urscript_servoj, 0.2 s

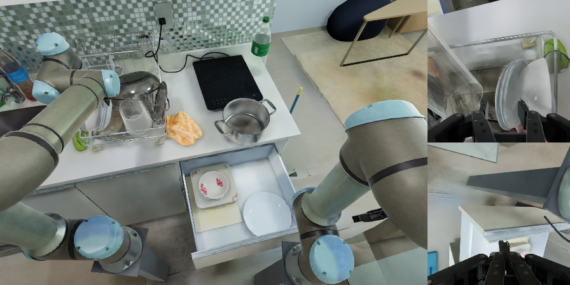R joints 7 -92 135 -102 -87 -106, 174 -523 43, -2 53 -85, -38 78 50, 0. L joints 95 -91 111 -122 -93 -2, 499 492 210, 20 -3 -98, -12 99 -6, 46. Camera -130 3 949, 55 3 -84, 8 -100 2
servoj([0.1291, -1.6053, 2.3581, -1.7725, -1.5174, -1.8464]) # right
rq_move(254) # right
servoj([1.6569, -1.5865, 1.9404, -2.1306, -1.6274, -0.0320]) # left
rq_move(121) # left

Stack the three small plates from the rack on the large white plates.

servoj([1.6560, -1.5843, 1.9401, -2.1337, -1.6242, -0.0342]) # left
